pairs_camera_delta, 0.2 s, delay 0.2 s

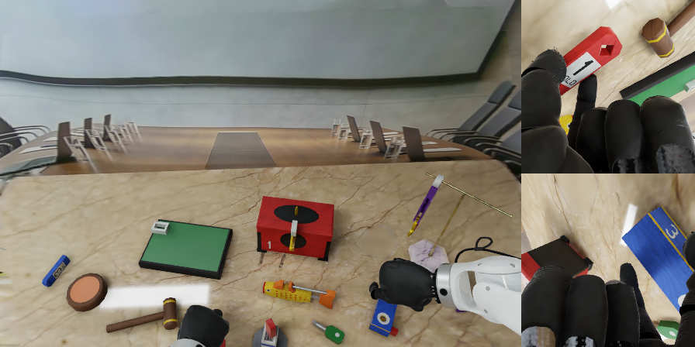R 300 256 805, 9 59 80, 89 31 -33, 57, tips -9 -113 195, -2 -183 196, -3 -130 114, 11 -124 105, 25 -126 96. L -99 347 720, 10 71 69, -4 -69 72, 22, tips -13 138 201, -13 161 187, -25 138 99, -4 131 97, 12 130 94. Camera 810, -2 -70 -71

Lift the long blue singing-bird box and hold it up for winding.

R: position x=+3 y=+16 z=+23 rotation rx=+0.1 ry=+0.2 rz=+0.1 grip=+2 thumb thumb_x=+0 thumb_y=+0 thumb_z=+0 index index_x=+0 index_y=+0 index_z=+0 | L: position x=+58 y=-108 z=+0 rotation rx=+1.4 ry=+2.5 rz=+1.7 grip=-22
